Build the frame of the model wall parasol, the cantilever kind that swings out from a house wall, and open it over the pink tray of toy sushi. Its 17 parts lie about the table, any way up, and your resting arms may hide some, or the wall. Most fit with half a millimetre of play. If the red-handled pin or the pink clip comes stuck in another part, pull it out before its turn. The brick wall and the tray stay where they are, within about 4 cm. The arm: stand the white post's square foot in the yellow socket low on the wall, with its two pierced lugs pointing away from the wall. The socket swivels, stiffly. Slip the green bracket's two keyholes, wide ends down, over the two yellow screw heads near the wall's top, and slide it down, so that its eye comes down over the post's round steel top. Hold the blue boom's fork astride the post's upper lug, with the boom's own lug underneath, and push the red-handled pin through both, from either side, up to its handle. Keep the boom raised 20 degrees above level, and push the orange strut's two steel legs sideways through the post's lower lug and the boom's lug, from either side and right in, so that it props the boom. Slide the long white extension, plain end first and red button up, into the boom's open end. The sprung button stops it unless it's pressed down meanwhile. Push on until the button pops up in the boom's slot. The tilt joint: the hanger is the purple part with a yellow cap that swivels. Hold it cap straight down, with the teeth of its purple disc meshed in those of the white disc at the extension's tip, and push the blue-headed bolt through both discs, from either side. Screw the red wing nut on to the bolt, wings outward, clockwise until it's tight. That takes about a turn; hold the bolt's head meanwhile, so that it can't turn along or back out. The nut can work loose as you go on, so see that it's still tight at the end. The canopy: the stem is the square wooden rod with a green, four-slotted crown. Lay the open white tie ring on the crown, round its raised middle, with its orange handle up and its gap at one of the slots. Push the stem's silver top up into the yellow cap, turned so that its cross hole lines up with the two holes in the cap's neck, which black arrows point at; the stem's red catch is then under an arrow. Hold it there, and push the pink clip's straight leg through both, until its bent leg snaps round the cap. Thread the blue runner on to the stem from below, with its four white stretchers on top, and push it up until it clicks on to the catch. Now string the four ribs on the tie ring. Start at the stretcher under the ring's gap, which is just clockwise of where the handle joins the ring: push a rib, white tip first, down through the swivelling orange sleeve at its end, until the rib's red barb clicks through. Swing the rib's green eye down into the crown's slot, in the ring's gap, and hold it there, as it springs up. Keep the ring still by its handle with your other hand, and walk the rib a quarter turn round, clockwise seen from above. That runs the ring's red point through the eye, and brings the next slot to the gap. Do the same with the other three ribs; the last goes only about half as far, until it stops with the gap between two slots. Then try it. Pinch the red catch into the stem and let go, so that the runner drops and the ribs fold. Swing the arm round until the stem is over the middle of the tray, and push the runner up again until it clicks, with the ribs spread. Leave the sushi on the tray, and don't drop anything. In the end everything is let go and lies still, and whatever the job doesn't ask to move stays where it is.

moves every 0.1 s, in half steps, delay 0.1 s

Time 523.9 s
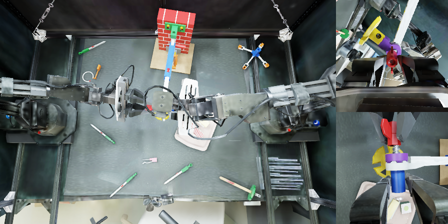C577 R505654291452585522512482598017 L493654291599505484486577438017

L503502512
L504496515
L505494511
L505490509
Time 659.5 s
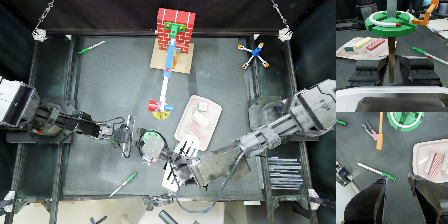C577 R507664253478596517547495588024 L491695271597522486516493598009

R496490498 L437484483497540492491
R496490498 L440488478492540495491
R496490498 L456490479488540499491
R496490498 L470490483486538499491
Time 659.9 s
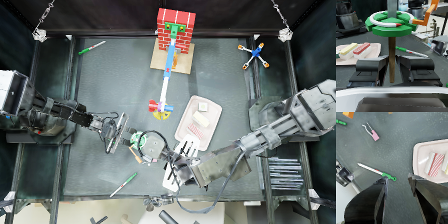C577 R507664253478596517547495588024 L480693267590517459542495590010

R496490498 L498496500488534503491
R496490498 L521500512489532505491
R496492498 L544510539495524506491
R496490498 L557516554501518506491
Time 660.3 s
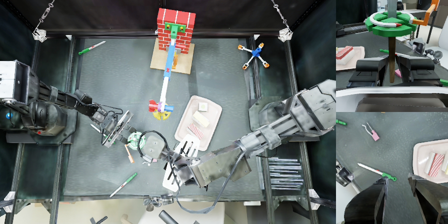C577 R507664253478596517547495588024 L481692267579515440560502580010

R496490498 L556516558503512506491
R496490498 L554518564505508507491
R496490496 L551520570507506507491
R498492496 L547520571507504507491
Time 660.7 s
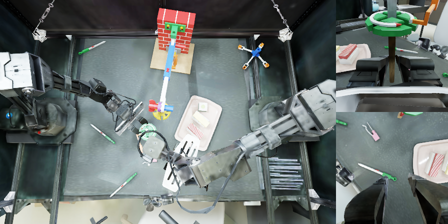C577 R507664253478596517547495588024 L490696276573521435566504575009

R483506506505498509500 L544518577509502507491
R470520513508498515500 L540518581509502507491
R472520513509498513500 L529512563508500503491
R466536516510496517506 L527502551508498501491
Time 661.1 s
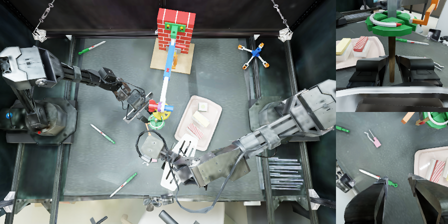C577 R504665254472594519547496588024 L495699287570527434568503573009

R455550523515494526506 L528494537508500499491
R462542520512494521500 L525490529506500499491
R464546514514488524500 L516492524
R458554516515482528500 L512494519
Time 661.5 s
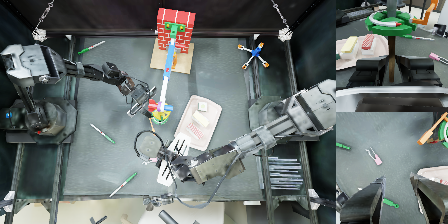C577 R497673258459588525544496590030 L498699290568530433570500572009

R459562504515472532507 L510494515
R466566494513468530507 L509494513
R480568482510462523507 L508494515
R491570471506458521500 L509494513
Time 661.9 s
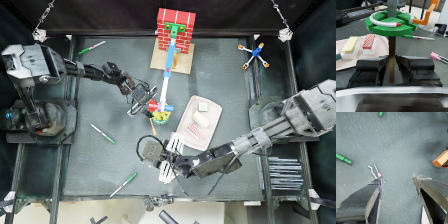C577 R491684258440577521529496596037 L498699290568530433570500572009

R506576462503456512500 L508494515
R516576461499456508500 L508494515
R515562471500468504500 L508494515
R516560480500476500500 L509494513
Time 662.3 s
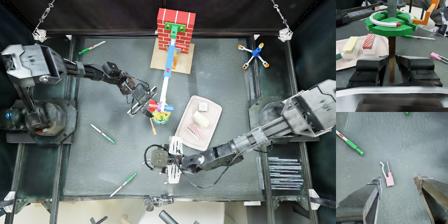C577 R492694252430572505505499600039 L498699291569530434569500572009

R514560483500482498500 L505496509
R513560487500484496500 L506496505
R513556493501486494500
R510548497501490494500
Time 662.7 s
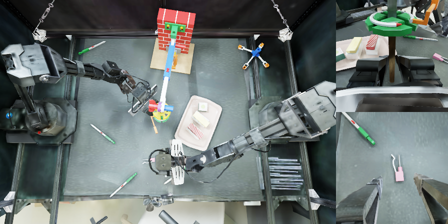C577 R494700248430571496494500600039 L499699292570530435568500573009

R504542504
R499538510
R495536513
R495534513500502498500
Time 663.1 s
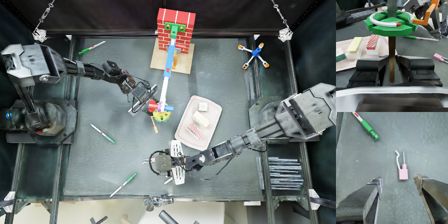C577 R493704248430572494492500600039 L499699292570529435568500573009

R491530511
R493532509
R497526510
R497518508
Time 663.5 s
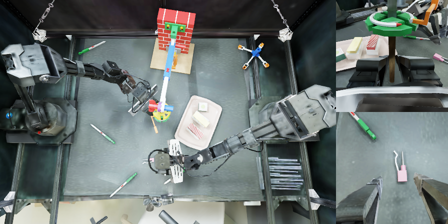C577 R492706249430571494492501600039 L499699292570529435568500573009

R499514506
R499514506
R499514506
R499514506
R499514506
R499514506
R497512506
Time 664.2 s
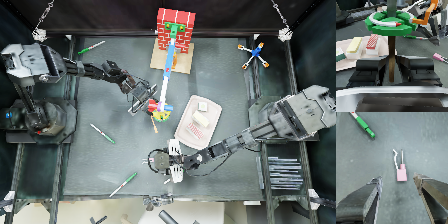C577 R492707249430571494492501600039 L499699292570530435568500573009

R497504506
R498500504
hold
hold
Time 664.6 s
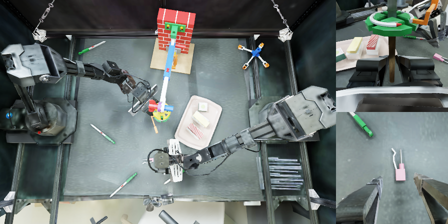C577 R492708250431572495493501600039 L499699292570529435568500573009

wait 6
R500508502
R498512504502502500500
R498510504
R496510504
R494512503502500502500
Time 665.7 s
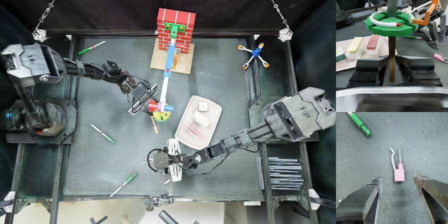C577 R492710250431572496494500600039 L499699292570529435568500573009

R494510503
R496510502
R496512504
R496510502
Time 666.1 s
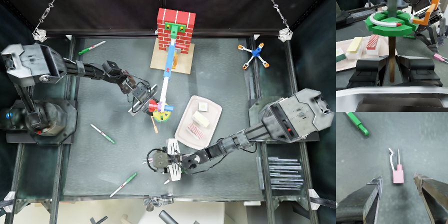C577 R491712251430571496493499600039 L499699292570529435568500573009

R496512504500502502500
R494512503
R496510504
R496510502
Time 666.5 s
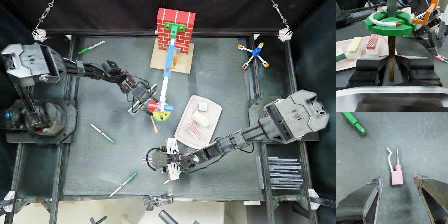C577 R490714251430571496494499600039 L499699292570529435568500573009

R496512502
R498512500
R498512502
R496512502
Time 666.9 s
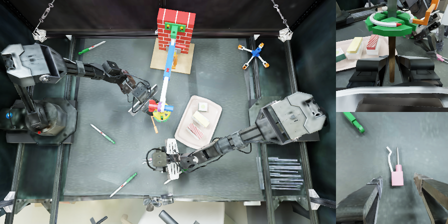C577 R490716251430571496494499600039 L499699292570529435568500573009

R496512502
R496512502
R496512502
R498514500
